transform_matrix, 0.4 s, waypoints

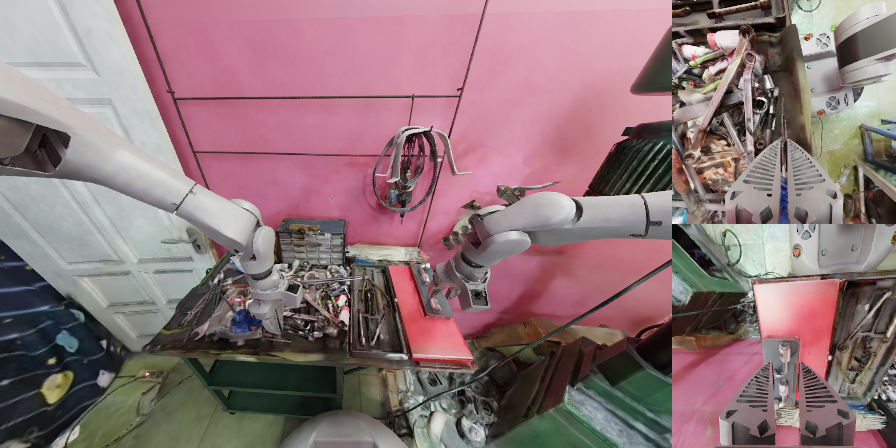R 460 -309 139, 33 -8 -94, 10 99 -5, 45. L 386 209 73, 0 0 -100, -98 18 0, 8. Base. Camera 45 24 649, 86 1 -50, 1 -100 0
right matrix: -0.938 0.095 0.334 0.460 0.072 0.994 -0.083 -0.309 -0.340 -0.054 -0.939 0.139; gripper: 0.045
left matrix: -0.183 -0.983 -0.001 0.386 -0.983 0.183 -0.005 0.209 0.005 0.000 -1.000 0.073; gripper: 0.008
base: 0.000 0.000 0.000

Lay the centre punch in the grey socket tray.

right matrix: -0.937 0.095 0.335 0.460 0.072 0.994 -0.083 -0.309 -0.341 -0.054 -0.939 0.139; gripper: 0.046
left matrix: -0.188 -0.982 0.001 0.371 -0.982 0.188 -0.009 0.184 0.008 -0.003 -1.000 0.154; gripper: 0.000
